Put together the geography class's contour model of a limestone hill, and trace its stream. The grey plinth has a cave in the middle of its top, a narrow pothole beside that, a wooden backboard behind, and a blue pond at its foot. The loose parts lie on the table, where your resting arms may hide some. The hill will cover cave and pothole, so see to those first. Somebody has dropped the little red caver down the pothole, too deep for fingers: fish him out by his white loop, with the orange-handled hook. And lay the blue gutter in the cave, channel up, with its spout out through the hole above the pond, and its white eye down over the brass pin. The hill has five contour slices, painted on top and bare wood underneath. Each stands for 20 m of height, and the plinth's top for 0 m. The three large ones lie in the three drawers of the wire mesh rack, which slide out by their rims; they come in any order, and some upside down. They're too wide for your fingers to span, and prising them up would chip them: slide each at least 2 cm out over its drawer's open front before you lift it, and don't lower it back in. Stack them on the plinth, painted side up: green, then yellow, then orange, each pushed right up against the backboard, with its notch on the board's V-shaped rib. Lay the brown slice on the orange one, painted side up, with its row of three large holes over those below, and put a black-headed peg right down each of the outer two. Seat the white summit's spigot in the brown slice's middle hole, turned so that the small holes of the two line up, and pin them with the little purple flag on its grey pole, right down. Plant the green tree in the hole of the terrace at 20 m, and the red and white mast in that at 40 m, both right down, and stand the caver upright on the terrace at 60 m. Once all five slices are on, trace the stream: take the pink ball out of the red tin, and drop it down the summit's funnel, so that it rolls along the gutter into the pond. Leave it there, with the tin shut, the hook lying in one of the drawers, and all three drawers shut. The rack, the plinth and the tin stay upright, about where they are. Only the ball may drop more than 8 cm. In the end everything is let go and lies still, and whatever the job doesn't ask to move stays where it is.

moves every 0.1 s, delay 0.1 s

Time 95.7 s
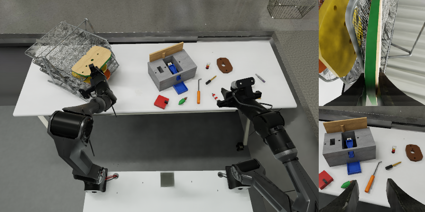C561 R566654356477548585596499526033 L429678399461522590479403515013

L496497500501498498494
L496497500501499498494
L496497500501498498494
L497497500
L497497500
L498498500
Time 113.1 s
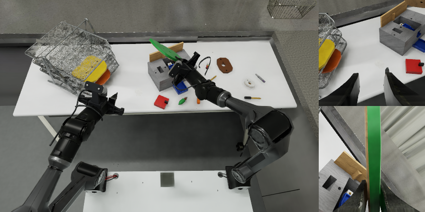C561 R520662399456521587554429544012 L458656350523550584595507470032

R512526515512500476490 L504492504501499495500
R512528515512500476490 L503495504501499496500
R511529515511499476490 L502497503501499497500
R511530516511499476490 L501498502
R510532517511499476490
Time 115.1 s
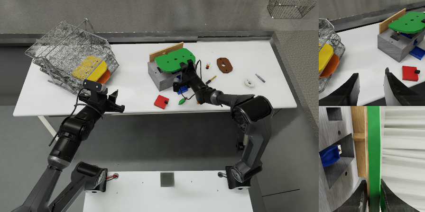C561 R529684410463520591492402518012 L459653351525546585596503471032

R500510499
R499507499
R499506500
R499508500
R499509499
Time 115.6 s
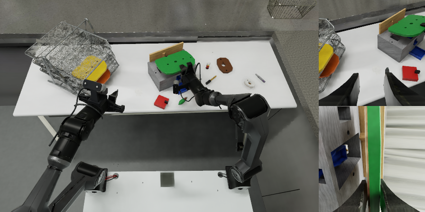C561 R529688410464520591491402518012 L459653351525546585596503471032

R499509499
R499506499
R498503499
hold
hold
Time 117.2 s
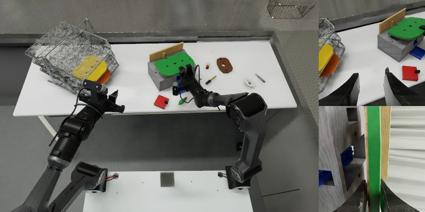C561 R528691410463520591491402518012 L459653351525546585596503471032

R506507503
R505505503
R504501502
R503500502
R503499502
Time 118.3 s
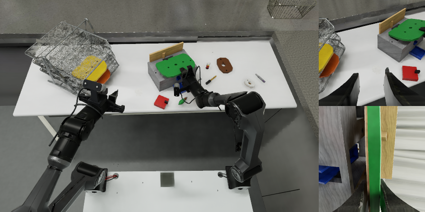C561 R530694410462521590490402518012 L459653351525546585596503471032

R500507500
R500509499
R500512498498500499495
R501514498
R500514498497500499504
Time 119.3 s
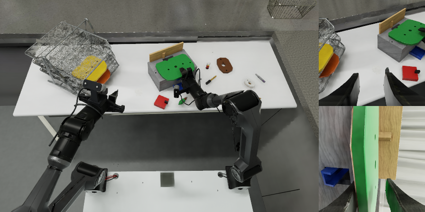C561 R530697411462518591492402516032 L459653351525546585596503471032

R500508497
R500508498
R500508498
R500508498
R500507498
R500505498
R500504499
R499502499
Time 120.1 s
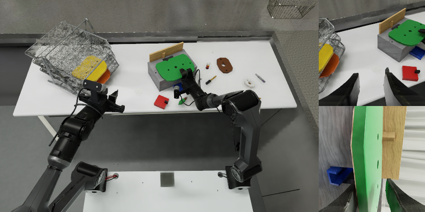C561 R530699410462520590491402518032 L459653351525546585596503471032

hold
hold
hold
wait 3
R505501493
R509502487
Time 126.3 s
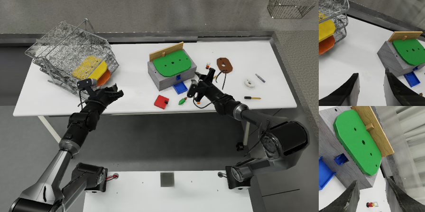C561 R543678388463535586533418547032 L455664363519545587590457502032

R519496475482512518500 L494509517499486479500
R518497476483512518500 L494509517499486479500
R518498476483512518500 L494509516499486480500
R518498476484512517500 L494509516499486480500
R518499476484512518500 L494509517500486480500
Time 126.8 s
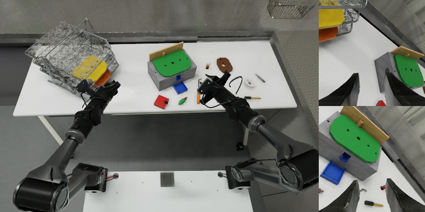C561 R551668377467539586561439551032 L453670371514543589572433521032

R517499477484513518500 L495509517501486480500
R516499477484513518500 L496508517501486480500
R516499478485513518500 L496508516501486481500
R516498479486513518500 L496507517502486482500
R516495480486513517500 L496506518503485482500
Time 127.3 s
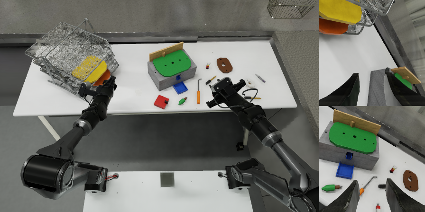C561 R558661366471542586584467544032 L449677378505543590545418537032

R515494481487513517500 L497504519504485482500
R515495481487513518500 L498501520506485483500
R515496482487513518500 L498500521507485483500
R509502491489509511500 L498499522508484483500
R502508499490504505500 L498499522508484484500
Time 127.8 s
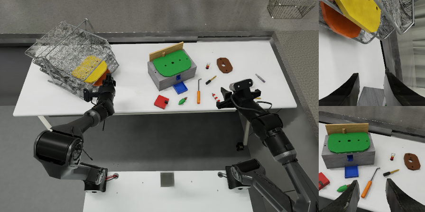C561 R566653356476543587596495529032 L446685386491542590514411543032

R499512505492501500500 L498499522509484484500
R498513506493500498500 L498498522510484485500
R498513507493499498500 L498498522512484486500
R498513507494499497500 L499497522512484486500
R498510506495499497500 L499496522514485487500
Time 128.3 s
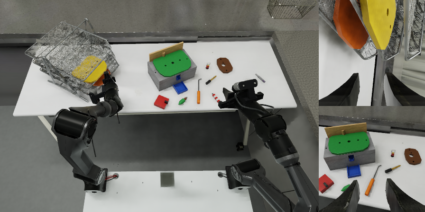C561 R567652355477544587597500526032 L443692395474538589485408535032

R498509505496500498500 L500495522515485487500
R498506503 L502489515512491491500
R499503501 L505483509509497495500
L507479505506501498500
L508478504506503499500
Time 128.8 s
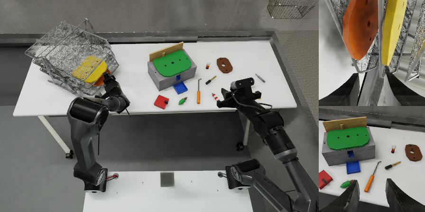C561 R566655356478548585596499526032 L440697400461533586469407522032

L508479504505503499500
L508479503505504499500
L508481503505504500500
L506486503503503500500
L498494503
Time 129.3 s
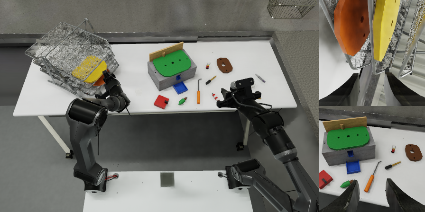C561 R566655356478548585596499526032 L441694401462531587469407519032

L490500503
L486504503
L487505502
L489508500
L489510499
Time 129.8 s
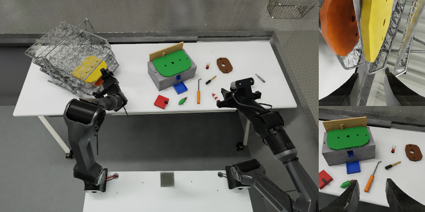C561 R566655356478548585597499526032 L439691403463528589469406517032

L488511499
L488512498
L488513498
L489514498
L492513498
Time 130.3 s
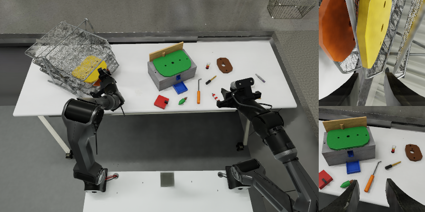C561 R566655356478548585596499526032 L436692404464527589469406516032

L494512497
L495511496
L495510496
L495510496
L495510497
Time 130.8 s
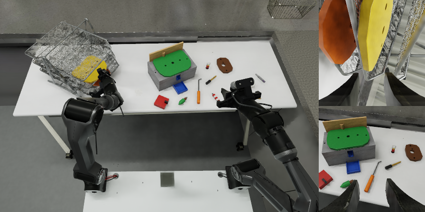C561 R566655356478548585597499526032 L435693404464528589469406517032

L496508497
L498505498
L499502499
hold
hold
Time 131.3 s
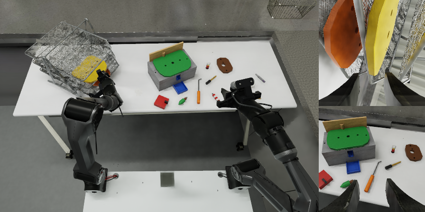C561 R566655356478548585597499526032 L434695403463530588469407519032

hold
L499503503501499500500
L499504505
L499502505
L498497508502498501500
L497494511503498501500
L497493509503499501500
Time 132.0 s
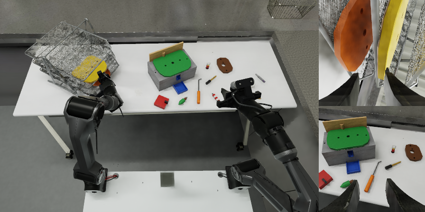C561 R566655356478548585596499526032 L434698404463532587469407521032

L496493508503499500500
L496494509503499500500
L498493508
L499493506
L500492505
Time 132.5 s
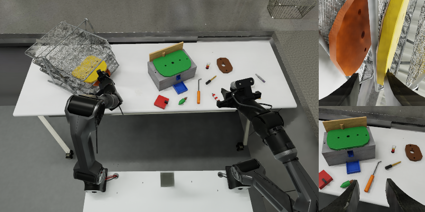C561 R566655356478548585596499526032 L433699406462531587469407520032

L500492505
L501492504
L501493504
L501494503
L500495502
L500496501501500500477
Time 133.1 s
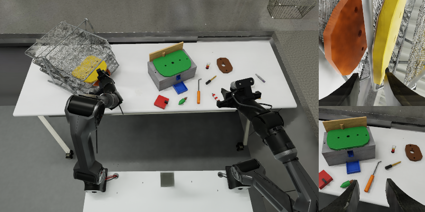C561 R566655356478548585596499526032 L433698407462530587469407519032

L500497501501500500477
L500498500501500500488
hold
hold
hold
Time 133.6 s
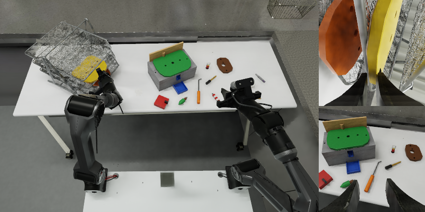C561 R566655356478548585596499526032 L432697407462529588469407517013

L500501499499500500507
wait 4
L501500499
L502499499
L502499499
L502499499
L502499500
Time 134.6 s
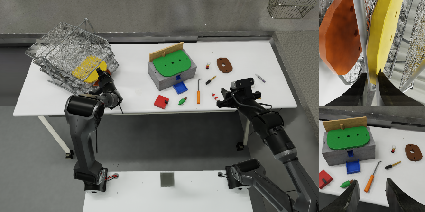C561 R566655356478548585596499526032 L432697407462529588469407518013

hold
L502499500
L502499500
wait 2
L507499497
L512499494
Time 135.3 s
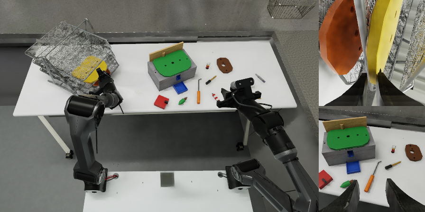C561 R566655356478548585596499526032 L433697407462530587469407518013

L515500492
L513500491
L509500492
L504500494
L504500495
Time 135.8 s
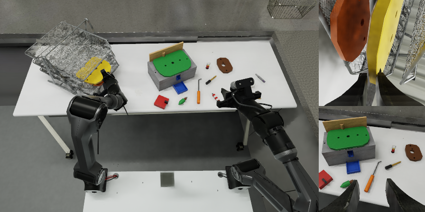C561 R566655356478548585596499526032 L438696405462530588468407519012

L504500494
L506500493
L506500493
L504500495
L501500496
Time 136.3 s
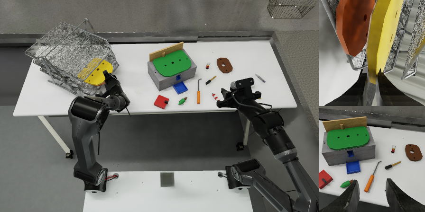C561 R566655356478548585596499526032 L441696403462530588468407518012

L499500497
L498500498
L498500498
L498500498
L498500498
L498500499
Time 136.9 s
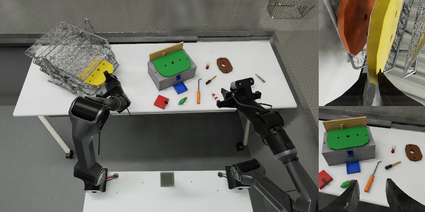C561 R566655356478548585596499526032 L441696402462530588469407518012

hold
hold
hold
L499500500500500500518
L500500500500500500518
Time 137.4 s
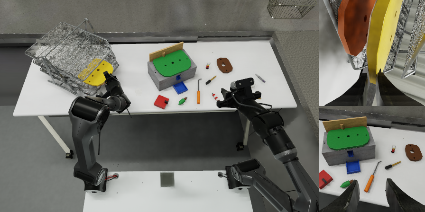C561 R566655356478548585596499526032 L441696402462530587469407518016

L500500501500500500509
hold
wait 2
L491498500500500500508
L483498500500500500508
L483500504500500500505
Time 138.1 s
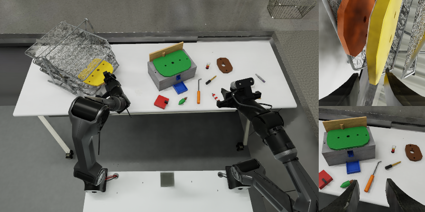C561 R566655356478548585596499526032 L440696402461529588469406518034

L488504509
L495502509500501501495
L499498508500501502495
L501492506502501503490
L502488504503501505492
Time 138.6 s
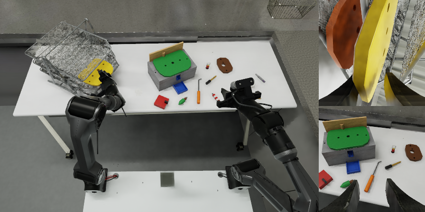C561 R566655356478548585596499526032 L435696404461528588471406517031

L502484504504501506488
L501480504505500507491
L502483503504500505484
L502485503504500503487
L503490503503500500492
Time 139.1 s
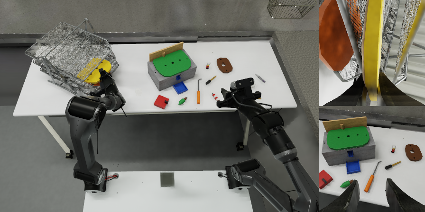C561 R566655356478548585596499526032 L434692404459522588479403515013

L504497502501501498494
L504498502501501499494
L504498502500501499494
L504498502
L504498502
L503499501
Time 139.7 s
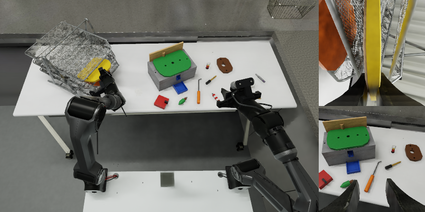C561 R566655356478548585596499526032 L434691405459521589479403513012

hold
hold
hold
L500497500
L500494500
L500491500
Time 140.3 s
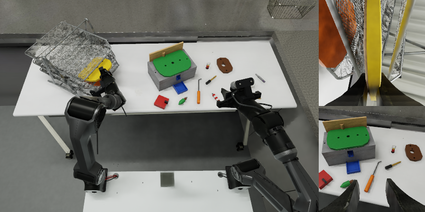C561 R566655356478548585596499526032 L435690405460522589478403514012

L499489500501499501490
L505489496501499500490
L511490492
L516490489501499500490
L516491487500499500490
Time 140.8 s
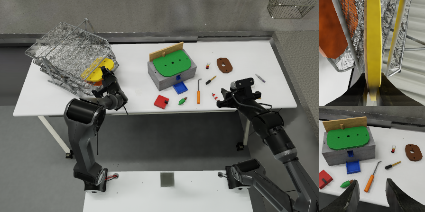C561 R566655356478548585596499526032 L439689404462524589475404515012

L515492485500498500490
L514493484500498500490
L515494484499498500490
L514494484
L515494484499498501490
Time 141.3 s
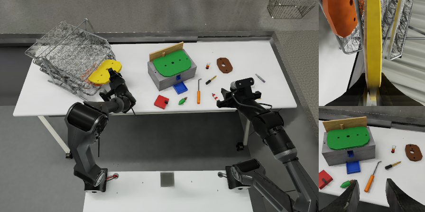C561 R566655356478548585596499526032 L449686399463527589471406517012

L516494484499498501490
L522493484499500501490
L528491485500502501490
L534489489502507503490
L537488493503511505490
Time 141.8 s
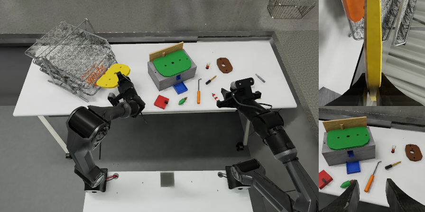C561 R566655356478548585596499526032 L461685392466531589468407520012

L538487495503513506490
L540487497504514507490
L543487499505514507490
L545488500505515507490
L545490502505515508490
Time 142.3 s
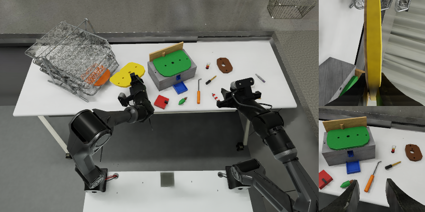C561 R566655356478548585596499526032 L478681389481527594474406522012

L545493503505515509490
L546494504504515509490
L547495505505514509490
L547495507506514509490
L546495507506514509490
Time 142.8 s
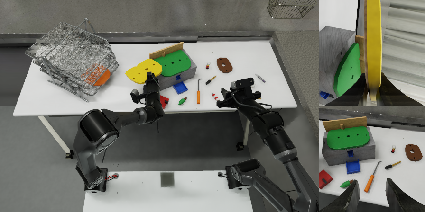C561 R566655356478548585596499526032 L496679390497522598484404521012

L546496509507513510490
L546495510508513510490
L545495511508513510490
L544495515508510507490
L543496518508507504490
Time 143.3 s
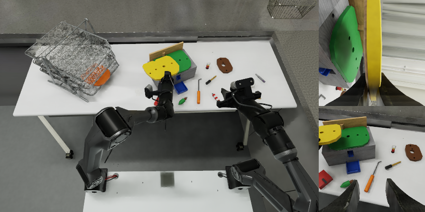C561 R566655356478548585596499526032 L514680394512517598496402517012

L540496520508506502490
L529499526508502501490
L518500530507500500490
L510499530507498500490
L504496528507498499490
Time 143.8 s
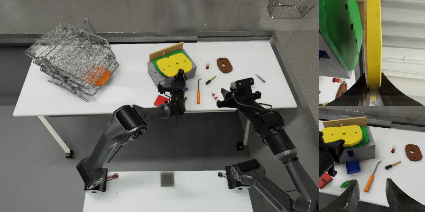C561 R566655356478548585596499526032 L529686402516512598497401513012

L499490520506498500490
L498484511506499500490
L497481506505500500490
L497480505505500500490
L497480505505500500490
